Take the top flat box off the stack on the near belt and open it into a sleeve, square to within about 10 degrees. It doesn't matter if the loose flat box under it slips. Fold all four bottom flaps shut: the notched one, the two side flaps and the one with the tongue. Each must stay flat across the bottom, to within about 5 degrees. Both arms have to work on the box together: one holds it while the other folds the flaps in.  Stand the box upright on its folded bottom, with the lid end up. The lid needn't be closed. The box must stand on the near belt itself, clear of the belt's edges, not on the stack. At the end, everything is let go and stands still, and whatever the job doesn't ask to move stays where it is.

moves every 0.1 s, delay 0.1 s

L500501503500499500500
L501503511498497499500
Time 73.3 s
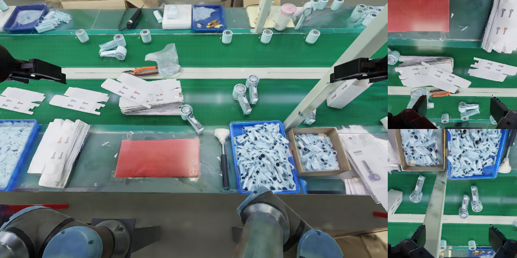C563 R592583328501587549400501500088 L409585330500588548400500500087

L502506523496493497500
L503510535494489496500
L503517546493485495500
L502525556491482494500
L499534564490479493500
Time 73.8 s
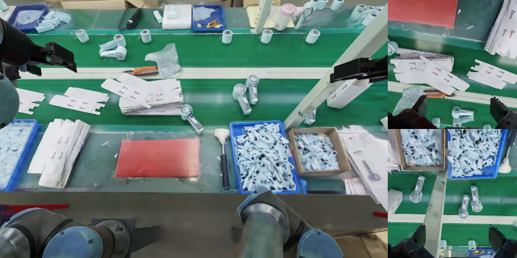C563 R592583328501587549400501500088 L410590344497591541401504485087

L496543570489477493500
L492554573489475493500
L488565573488474494500
L483575570488473494500
L480583566488474495500
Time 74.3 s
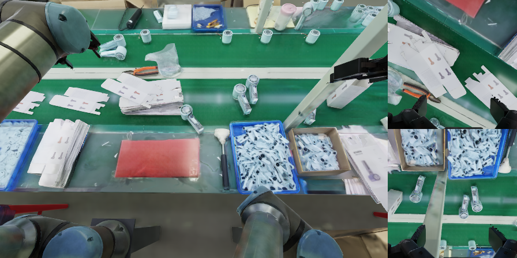C563 R592583328501587549400501500088 L407613376495597522415508448087

L477587559489474495500
L476589550490476496500
L475586541491478496500
L477580532492481497500
L480568523493484498500
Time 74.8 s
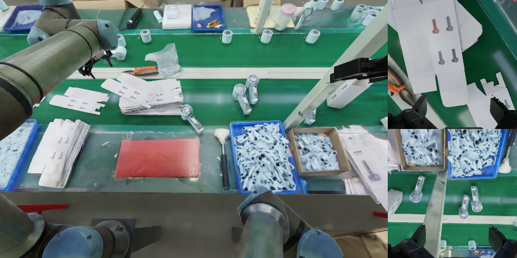C563 R592583328501587549400501500088 L397652399497600504441502419087

L485552515494487499500
L491532509497492499500
L496514504499496499500
L499504501
hold
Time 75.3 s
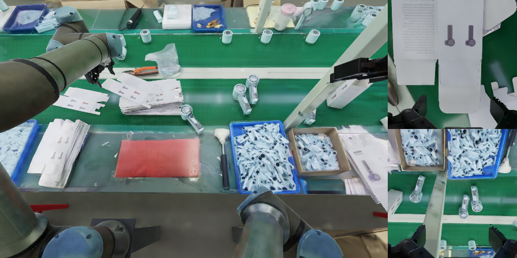C563 R592583328501587549400501500088 L392669405499600498454498411087

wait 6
L499506499
L499512498500499500500
L499514497
L499513497
L499514497
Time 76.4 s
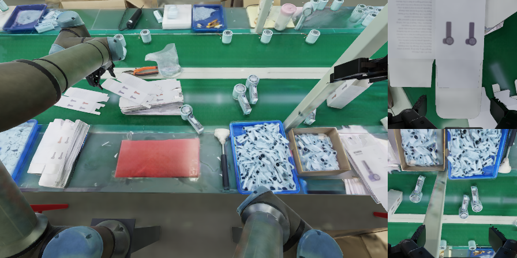C563 R592583328501587549400501500088 L391673404499600498455498411087

L500512497
L502507495
L503501492
L505499488500498500500
L507497487500496500500
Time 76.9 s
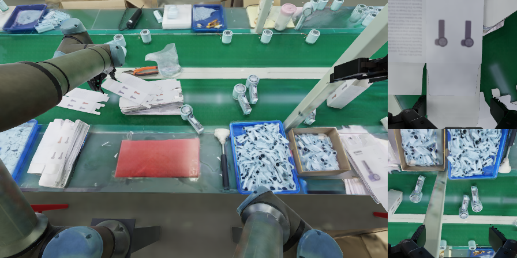C563 R592583328501587549400501500088 L391678401499600497455497411087

L506497491500497500500
L507497491500497500500
L507497490501496500500
L509498486501494500500
L506497492501496500500
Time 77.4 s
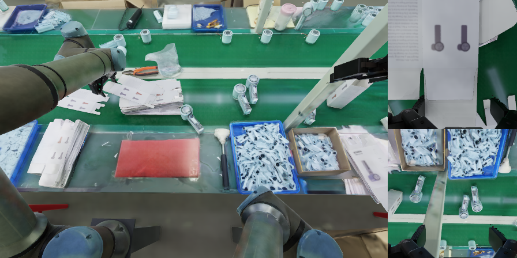C563 R592583328501587549400501500088 L394678396499600497461497408087

L506497491500496500500
L506497490500495500500
L508498485500493500500
L507498488501493500500
L507498487501493500500
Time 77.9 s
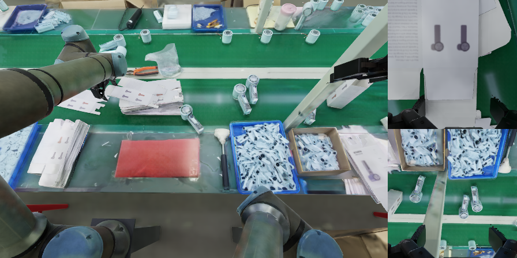C563 R592583328501587549400501500088 L397678391499600497470497405087

L506497487500493500500
L507497486500492500500
L506497488500493500500
L506498488501493500500
L506498488501494500500
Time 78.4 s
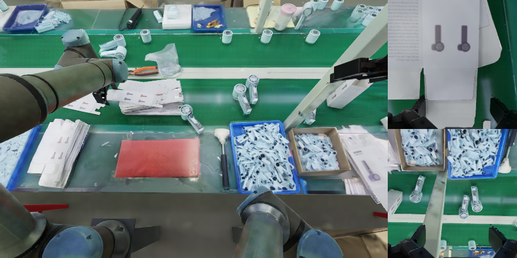C563 R592583328501587549400501500088 L399678384500600497481497402087

L506498488500493500500
L505497489500494500500
L503498493500496500500
L503498494501497500500
L503498494501496500500
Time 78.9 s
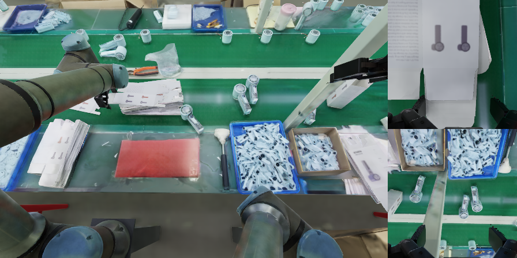C563 R592583328501587549400501500088 L401678379500600497490497401087

L504497492500495500500
L504498493500496500500
L503498495500497500500
L503498496501497500500
L502497496501497500500
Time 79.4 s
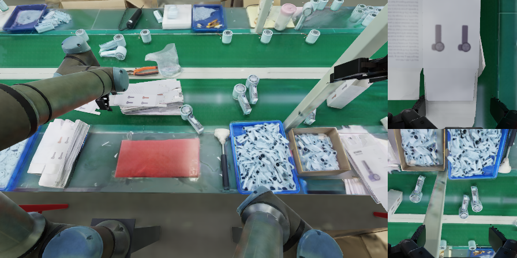C563 R592583328501587549400501500088 L402678376500600497496497400087

L503498496
L500490499
L498482502
L498483503
L499492502
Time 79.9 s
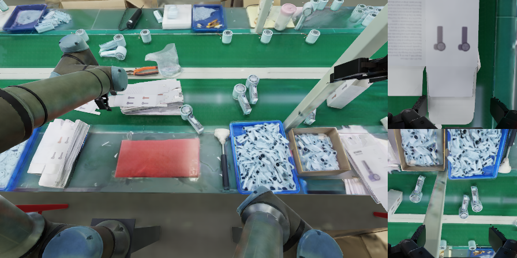C563 R592583328501587549400501500088 L402674375500600497498497400087

L500498501
L500498501
L500498501
L500498501
L500498501
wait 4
L500499501507499500500
L499498502514499500500
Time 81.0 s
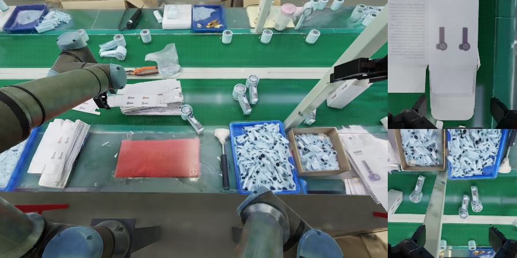C563 R592583328501587549400501500088 L402673376500600498498498400087

L499497501520499500500
L499497501520500500500
L499498501520500500477
L499498502520500500477
L499498502520500500478
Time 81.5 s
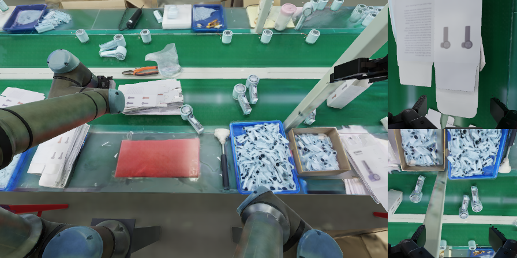C563 R592583328501587549400501500088 L401672377500596528499528404080

L499497501520500500493
L499497501520500500500
L499498501520500500500
L499499501519500500500
L499499501519500500500
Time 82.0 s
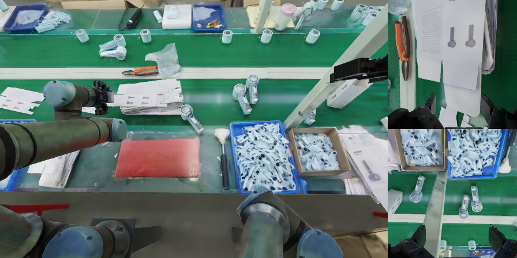C563 R592583328501587549400501500088 L400669378500582557499557418065

L499499501519500500500
L499499501520500500500
L499499500520500500500
L499498500519500500500
L499498500519500500500
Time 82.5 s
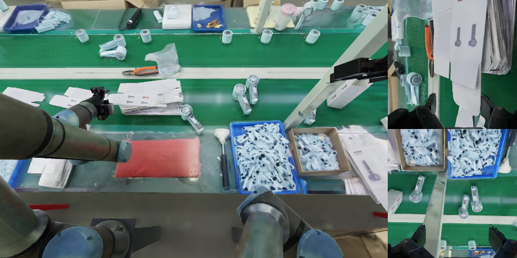C563 R592583328501587549400501500088 L400668379500559580500580441065

L499498501519500500500
L500501500512500500460
L500502500505500500460
L501502499500500500460
L500501499500500500460
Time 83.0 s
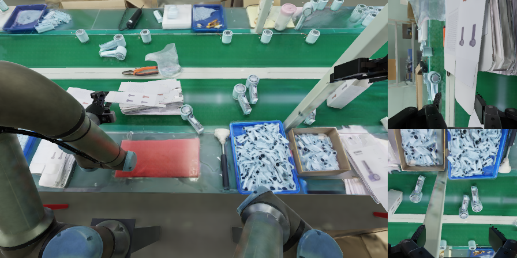C563 R592583328501587549400501500088 L399667379500542591500591458041

L500501499499500500466
L500501500499500500476
L500500500500500500486
hold
hold
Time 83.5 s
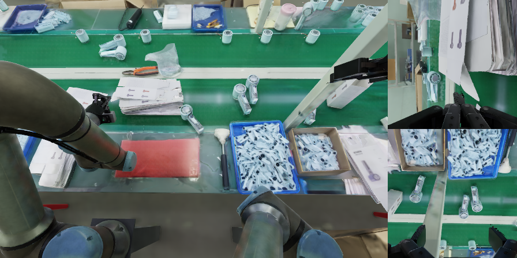C563 R592583328501587549400501500088 L399667379500542591500591458000

hold
hold
hold
hold
hold
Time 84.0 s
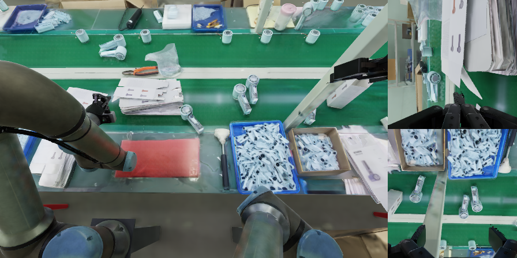C563 R592583328501587549400501500088 L399667379500542591500591458000

hold
hold
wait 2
L501503503498501500540
L502506507497502500540
L502507509496503500540
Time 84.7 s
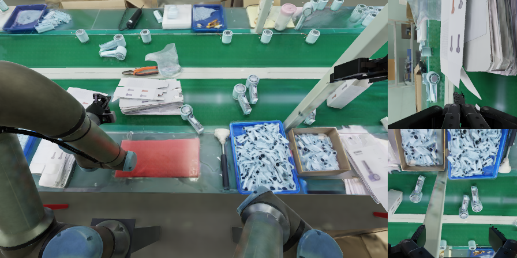C563 R592583328501587549400501500088 L400668380500544590499590456007

L502506509497503500540
L502506509496504500540
L502505510496504500540
L502505510496504500537
L502505509496503500525
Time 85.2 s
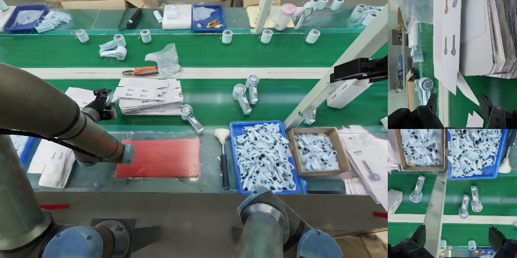C563 R592583328501587549400501500088 L401671384505549587497587451068

L502506511498502500513
L501506513
L501508514
L501507510
L501507509
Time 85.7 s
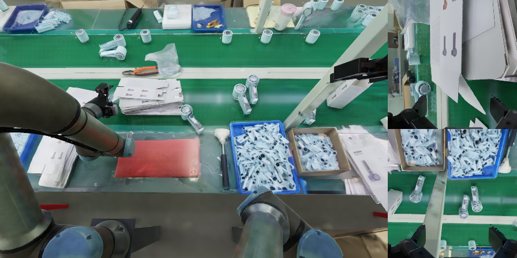C563 R592583328501587549400501500088 L401674389507551586496586449087

L501506509
L501506510
L501506508
L501504505
L501504505
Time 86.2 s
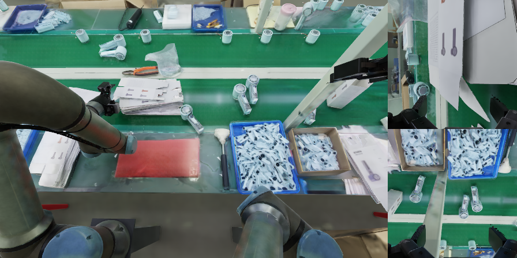C563 R592583328501587549400501500088 L401677393507551586496586449087

L501503505
L501503505
L500499503
L499496502
L497491502
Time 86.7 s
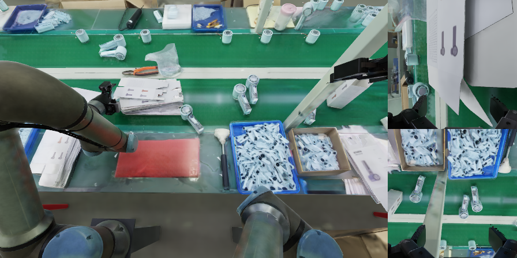C563 R592583328501587549400501500088 L402677395507552585496586449087

L496488503
L496487503
L496487503
L498491502
L499495502
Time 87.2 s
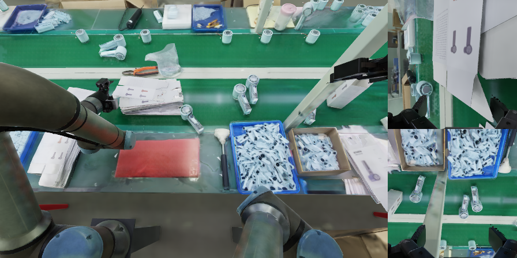C563 R592583328501587549400501500088 L400673396507552585496586449087

hold
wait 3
L498504502
L496508505502500500500
L496508504
L498506506503500500500
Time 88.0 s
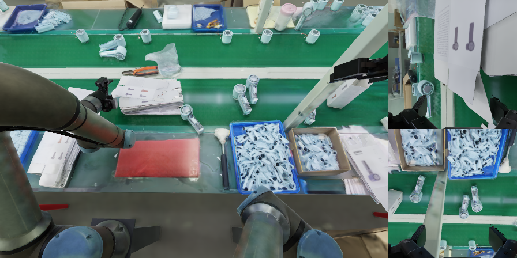C563 R592583328501587549400501500088 L399674397507550586496586450087

L500504508
L500504508502500500500
L500502505
L500501503502500500500
L499497503
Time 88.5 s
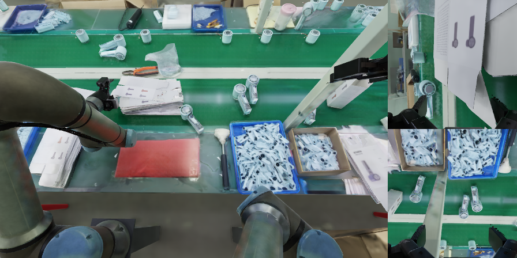C563 R592583328501587549400501500088 L399675400507548588496588452087

L498493502503500500500
L497487501504500499500
L496483500505500499500
L497483500505500499500
L497483499505500500500
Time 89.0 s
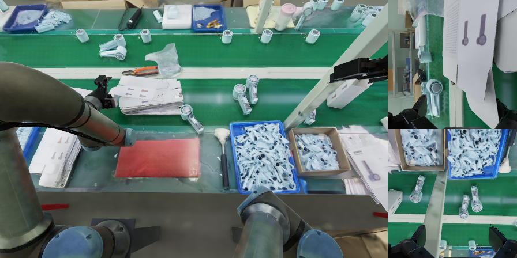C563 R592583328501587549400501500088 L398671401508543590496590457087

L499488499504500500500
L499491499
L500496500
L500497500
hold
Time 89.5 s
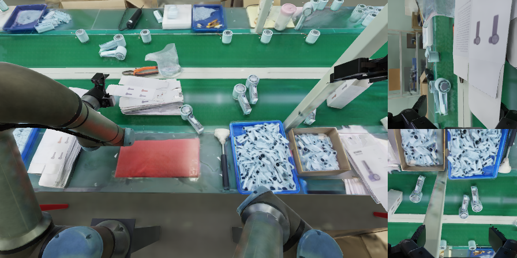C563 R592583328501587549400501500088 L398666401508539592496592461087

hold
L499500497500500500486
L499500495500500500486
L499499493500500500486
L500498494
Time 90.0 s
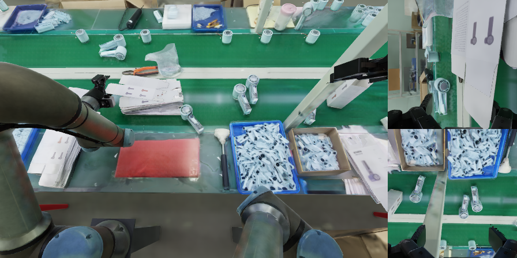C563 R592583328501587549400501500088 L398667399508539592496592461074

L499498495
L499499496
L499499496500500500484
L500500496500500500484
L500499496500500500484
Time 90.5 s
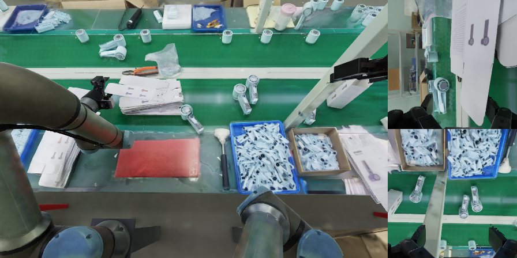C563 R592583328501587549400501500088 L397666397508540591496592461066

L500500497
L500500497
L500500498501500500484
L500500497500500500484
L500501497500500500485
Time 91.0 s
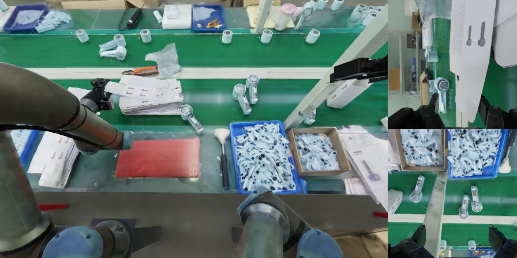C563 R592583328501587549400501500088 L397666396508539592496592461049

L499502497
hold
L500502498500500500484
L500502498500500500484
L500503497500500500484
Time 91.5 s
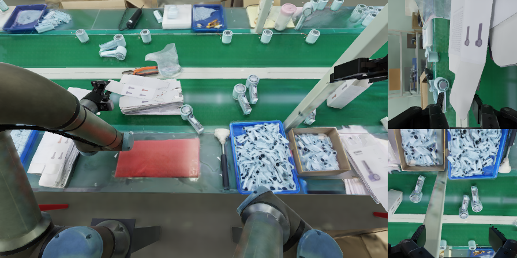C563 R592583328501587549400501500088 L397666395508539592496592461034

L500503498500500500485
L500504498500500500487
L500503499500500500476
L500502499500500500488
L500501500499500500488
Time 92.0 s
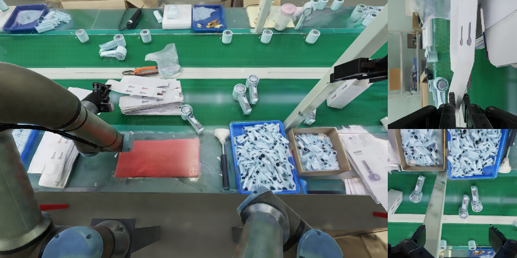C563 R592583328501587549400501500088 L397667395508539592496592461007

hold
hold
hold
hold
hold
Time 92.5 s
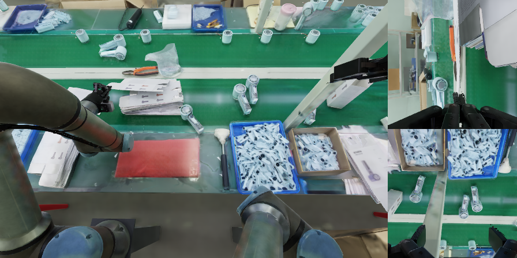C563 R592583328501587549400501500088 L397667395508540592496592461001

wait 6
R500500500500500500460 L500498494
R500500500500500500460 L499495489
R500500500500500500460 L499493484
R500500500500500500460 L499495488
R500500500500500500465 L499495488
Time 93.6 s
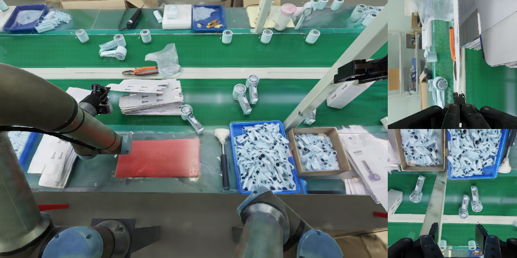C563 R592583328501587549400501500050 L397666391508540591497592461001

R500500500500500500476 L498494488
R500500500500500500491 L498493485
L498495488
L500495488
L501494488
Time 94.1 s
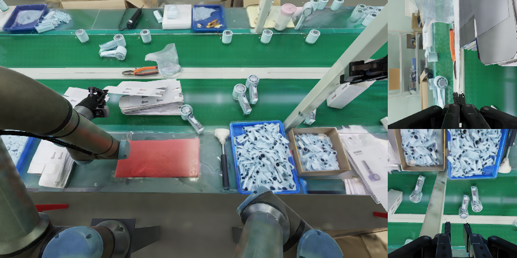C563 R592583328501587549400501500020 L397663385508540591497592461001

L502493485
L502495489
L505496490
L507497492
L509497491
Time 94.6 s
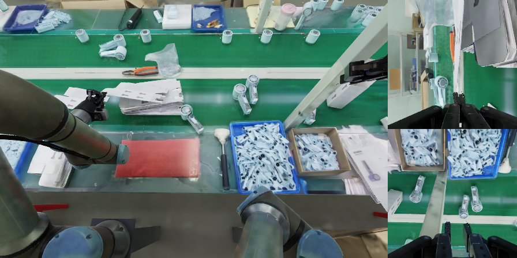C563 R592583328501587549400501500020 L398661380508540591496592461001

L508497493
L506498494
L506499496
L507499496
L508499497
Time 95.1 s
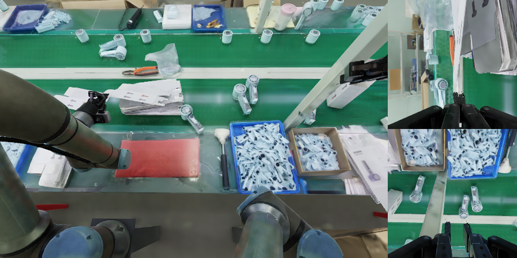C563 R592583328501587549400501500020 L401660377508540591496592461001

L507499497
L506500498
L505500498
L505499498
L504499498
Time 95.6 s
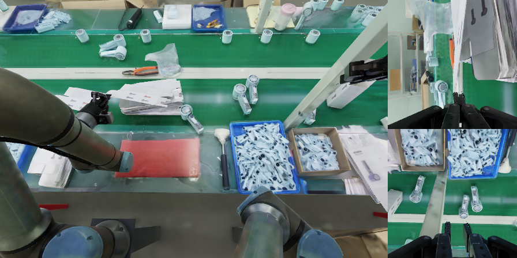C563 R592583328501587549400501500020 L404660376508540591496592461001

L504499498
L503500499
L502501500495499500499
L501501502490499501499
L500501502488499501499
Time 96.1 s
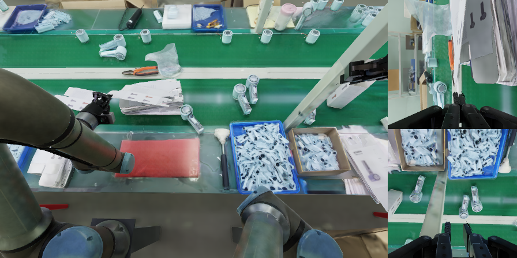C563 R592583328501587549400501500020 L405660376507543590497590457001

L500501502488500501499
L500501502488500501499
L500500502487500501499
L500500502492499501499
L500501501492499500499
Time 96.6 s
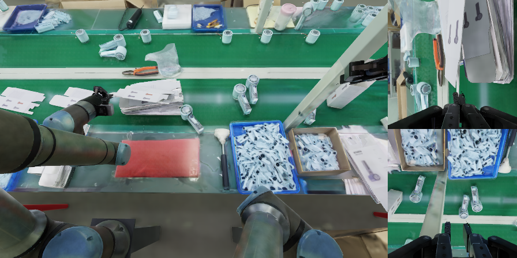C563 R592583328501587549400501500020 L405660377506560580495580441001

L500502501490499501499
L501501502487500501499
L500500502492500501499
L501500502492500500499
L500501501490500501499
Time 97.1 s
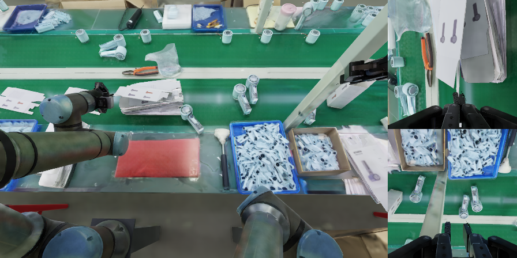C563 R592583328501587549400501500020 L406661377505571570495571429001

L500500502487499501499
L500500501492500501499
L500500501497500500499
hold
hold
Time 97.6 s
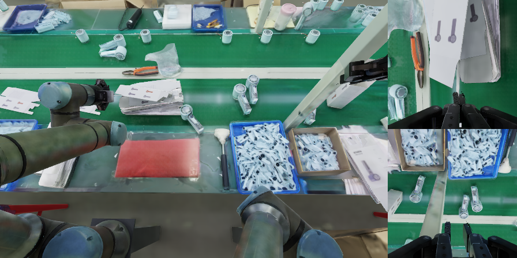C563 R592583328501587549400501500020 L406661378504579562494562421001

hold
hold
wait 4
L501498502493499501499
L502496504487498502499
L503492507482497503499
